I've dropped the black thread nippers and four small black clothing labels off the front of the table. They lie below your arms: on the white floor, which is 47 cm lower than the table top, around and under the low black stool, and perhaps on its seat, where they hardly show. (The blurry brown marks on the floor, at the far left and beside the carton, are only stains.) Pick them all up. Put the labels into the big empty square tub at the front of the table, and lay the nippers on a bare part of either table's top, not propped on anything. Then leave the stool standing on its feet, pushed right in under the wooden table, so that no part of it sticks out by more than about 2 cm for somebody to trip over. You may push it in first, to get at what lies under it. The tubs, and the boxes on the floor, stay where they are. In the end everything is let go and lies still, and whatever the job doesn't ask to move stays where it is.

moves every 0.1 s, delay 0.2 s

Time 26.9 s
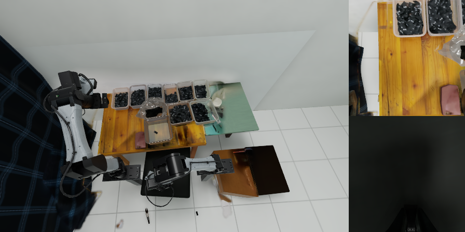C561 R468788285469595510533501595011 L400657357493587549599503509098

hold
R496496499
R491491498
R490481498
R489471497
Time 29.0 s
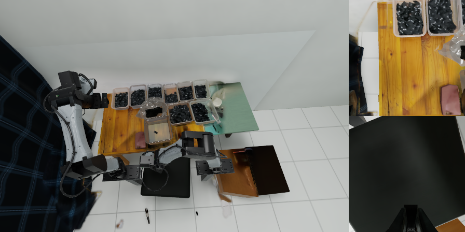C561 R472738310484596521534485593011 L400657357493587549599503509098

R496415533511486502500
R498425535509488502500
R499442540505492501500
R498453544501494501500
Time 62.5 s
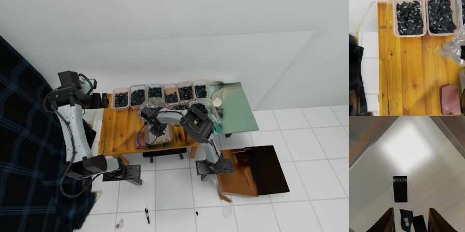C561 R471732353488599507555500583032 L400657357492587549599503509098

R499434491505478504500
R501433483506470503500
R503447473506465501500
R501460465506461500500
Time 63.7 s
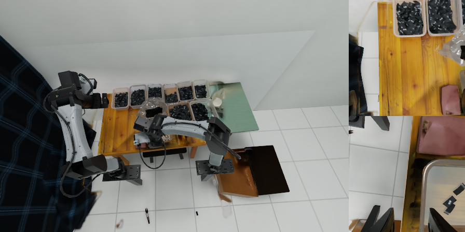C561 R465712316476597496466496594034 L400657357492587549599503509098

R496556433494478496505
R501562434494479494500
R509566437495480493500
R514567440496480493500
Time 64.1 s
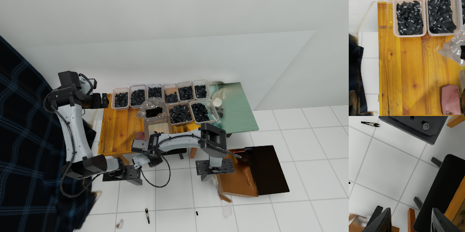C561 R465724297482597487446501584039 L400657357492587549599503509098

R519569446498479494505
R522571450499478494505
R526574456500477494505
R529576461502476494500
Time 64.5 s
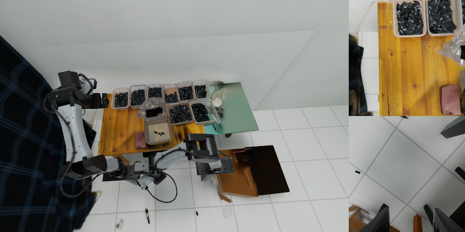C561 R473746277495598482427508568044 L400657357492587549599503509098

R533577465502476494500
R536577467503475495500
R541576469503476496500
R544574470503477497500
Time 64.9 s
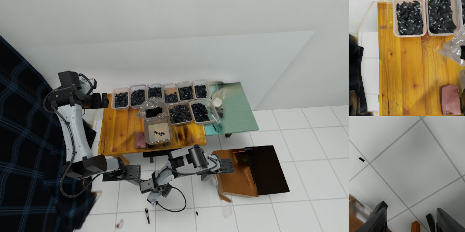C561 R483768265506599485413513547046 L400657357492587549599503509098

R548571472503479498500
R550569474503480498500
R552569477503481499500
R553569479503481500500
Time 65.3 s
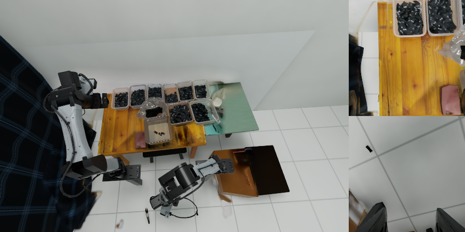C561 R498789253514598489404516524046 L400657357492587549599503509098

R551570480502482502500
R547571479501483505500
R544572479499483507500
R544573481499483508500
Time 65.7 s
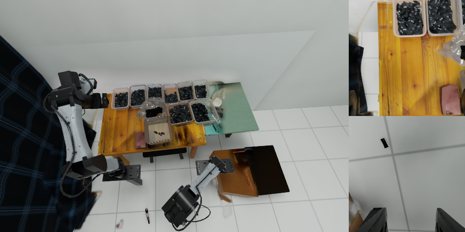C561 R514806246516599494401516503046 L400657357492587549599503509098

R545573486498483509500
R545573489498484510500
R537566497498488509500
R528558503499492507500
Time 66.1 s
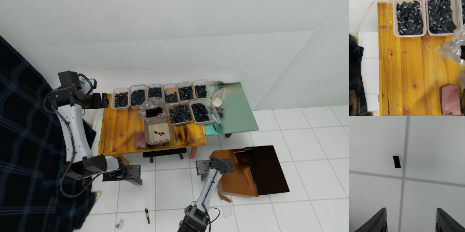C561 R529828236510599494403509478046 L400657357492587549599503509098

R515545508500497505500
R506536512501501504500
R503527516502502503500
R503523520503502502500
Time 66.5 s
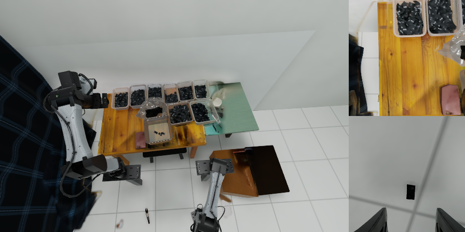C561 R536842232506599491405503468046 L400657357492587549599503509098

R504518523504502501500
R505515523505502501500
R505513523505502501500
R505513523505502501500
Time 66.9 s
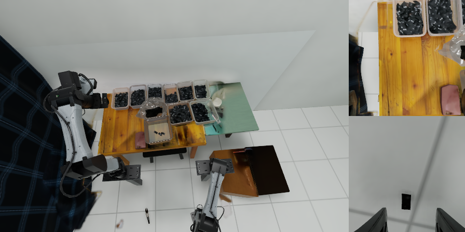C561 R535844231505599490405501468046 L400657357492587549599503509098

R505513523505502501500
R505513523505502501500
R505511521505501501500
R503506514503501500500
R500502504
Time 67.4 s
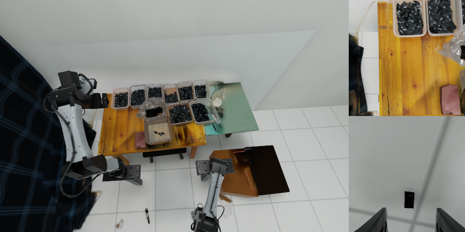C561 R537847236504600493405502469046 L400657357492587549599503509098

hold
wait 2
R498507497499502500500
R498512495498503499500
R499512497498503499500
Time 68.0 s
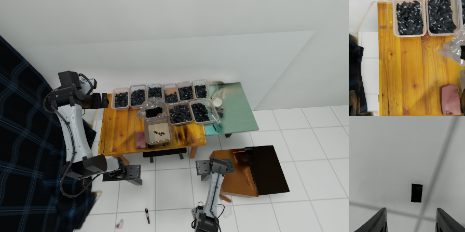C561 R536848235504600492405501470046 L400657357492587549599503509098

R500512502499503499500
R500511502499503499500
R500511501499503498500
R499510499499503498500
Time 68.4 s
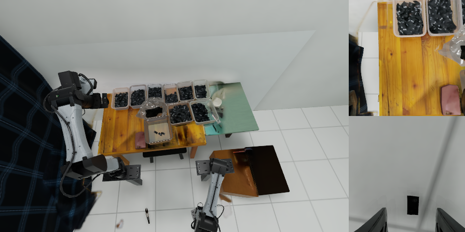C561 R536852235503600491404501472046 L400657357492587549599503509098

R499508500499502498500
R500507501
R501506504
R502505504
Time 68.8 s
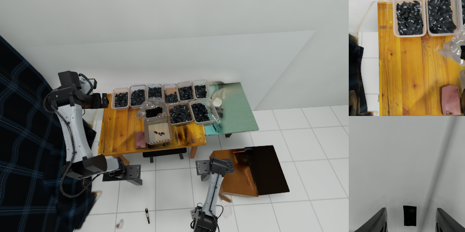C561 R535854234503599489404500473046 L400657357492587549599503509098

R502503504500501499494
R501502503500501499494
R501501503500501499489
R502501503501500499492
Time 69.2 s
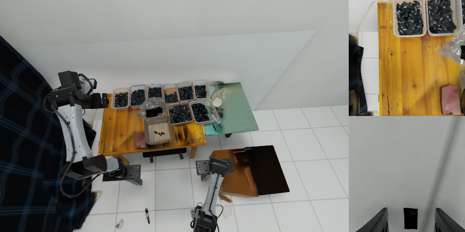C561 R536855234503599489403500474041 L400657357492587549599503509098

R502501503501500498488
R501501503500500499492
R501501502500500499489
R501501501500500499492
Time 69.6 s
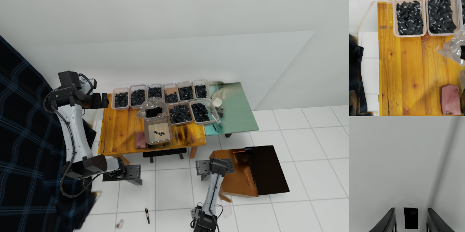C561 R536855235503599490403500474024 L400657357492587549599503509098

R501500501500500499489
R500500500500500500493
R499500500500500500492
R499500500500500500495
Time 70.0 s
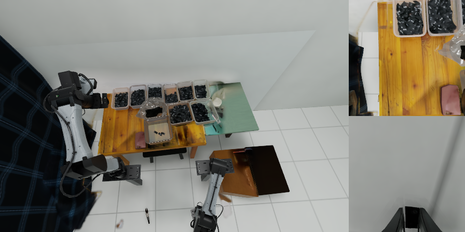C561 R536856235504599490403501474011 L400657357492587549599503509098

hold
hold
hold
hold
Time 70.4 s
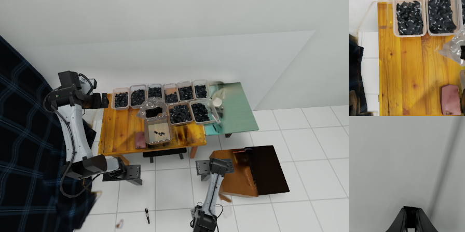C561 R536855235504599490403501475011 L400657357492587549599503509098

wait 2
R499496495
R498492490
R498482490
R497472489
R496466487500501500500
R493464482
R485460483499506497500
R479454491501511494500
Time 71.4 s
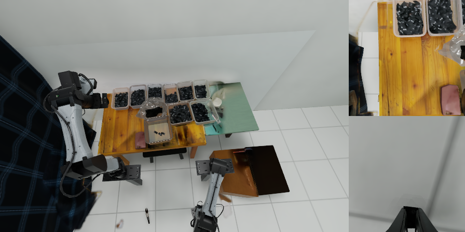C561 R536848237505600492403503475011 L400657357492587549599503509098

R469445504505520488500
R465438514508525483500
R464434522509528479500
R467432529509529477500
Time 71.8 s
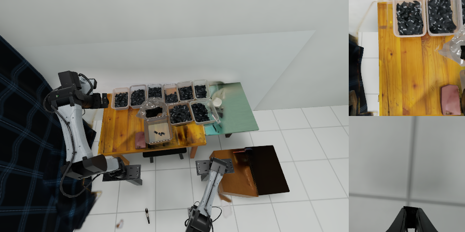C561 R526836239511599494401510494011 L400657357492587549599503509098

R474430535508529477500
R479427541507528476500
R483426544505527477500
R483425544502526479500
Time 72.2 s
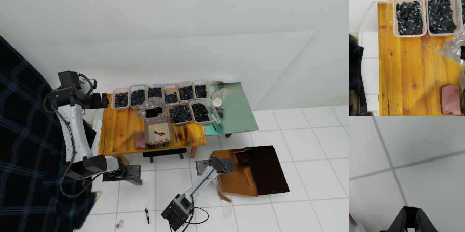C561 R509815252527596491411529535011 L400657357492587549599503509098

R485424545500524482500
R487424545499523484500
R489423544498523487500
R491421543497523489500
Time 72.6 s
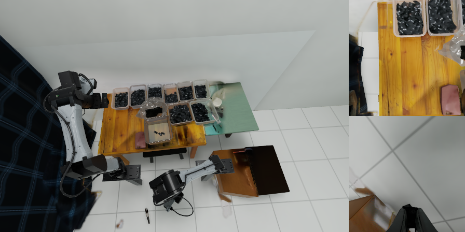C561 R500798266533593482428537559011 L400657357492587549599503509098

R490418538497524492500
R490416534497525495500
R491414527498525498500
R493413523499527499500
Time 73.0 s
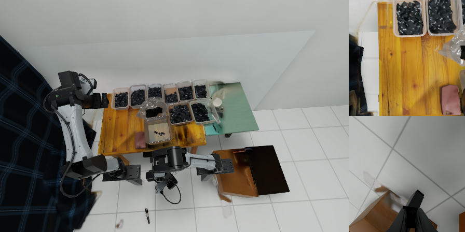C561 R490773283525592470450539578011 L400657357492587549599503509098

R493413520500529501500
R493415520500530503500
R492418524501530505500
R490420527502529506500
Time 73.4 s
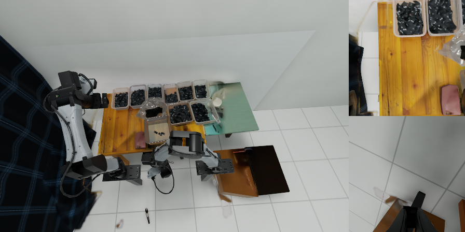C561 R482750292507594467468533589011 L400657357492587549599503509098

R486423534504527508500
R481425541506525511500
R483431550509525511500
R485436557511524510500
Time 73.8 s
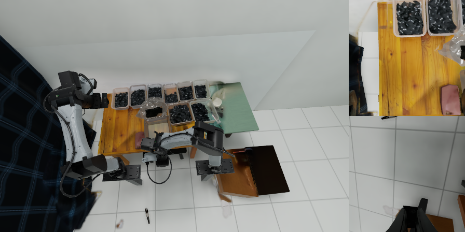C561 R474725305484595473493526596011 L400657357492587549599503509098

R488447560512523507500
R490455562513523505500
R494471560512523502500
R496484558511523500500
